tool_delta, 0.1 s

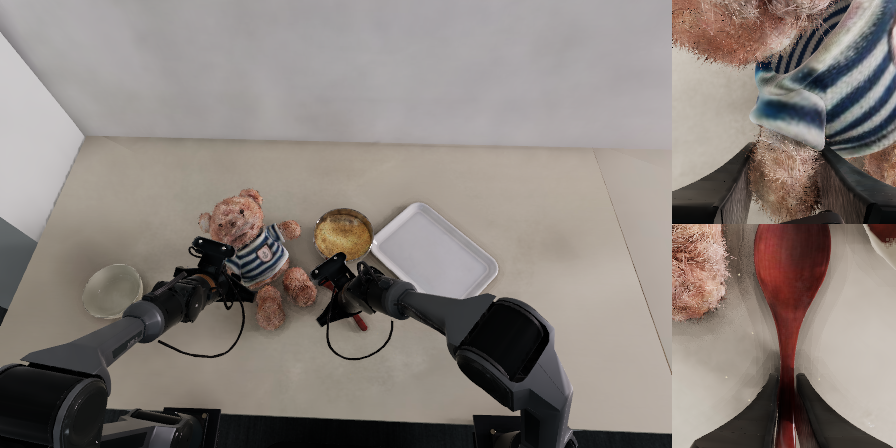R 11 851 284, -15 96 22, 80 0 60, 9. L -234 789 317, 9 85 51, 95 8 -30, 33. Camera 868, -1 87 49, 100 1 0

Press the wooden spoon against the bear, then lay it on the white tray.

R488494464501503499491 L508496478501501500467
